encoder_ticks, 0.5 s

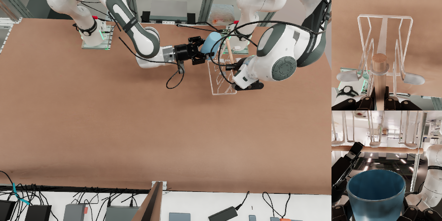R joints 48 29 6 -101 129 118 31, 356 223 396, -12 98 17, -99 -12 -5, 74. L joints -3 9 -13 -103 -11 78 -23, 408 342 326, -56 -5 -83, 9 -100 -1, 16. Camera 893 18 1030, -33 0 -94, -3 100 1
2599,2375,2120,896,3516,3387,2403,74,2010,2149,1897,877,1927,2938,1786,16

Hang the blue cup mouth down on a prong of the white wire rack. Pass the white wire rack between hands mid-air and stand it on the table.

2642,2496,2140,1082,3548,3480,2428,33,2009,2143,1896,872,1927,2938,1786,0
